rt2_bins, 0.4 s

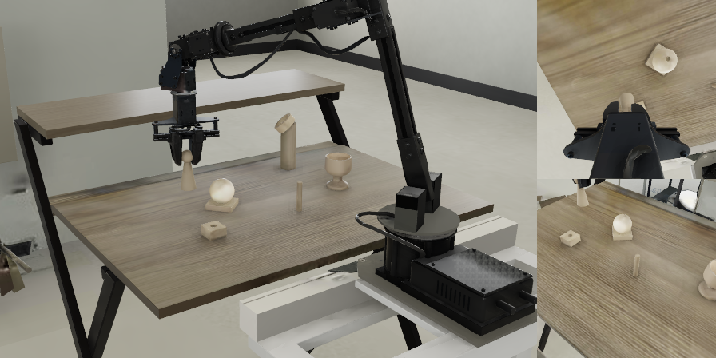R 322 177 115, -2 1 -100, -29 -96 0, 19. Camera -609 640 454, 78 -52 -34, -55 -84 1

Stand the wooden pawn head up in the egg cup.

0 129 91 135 127 127 140 227
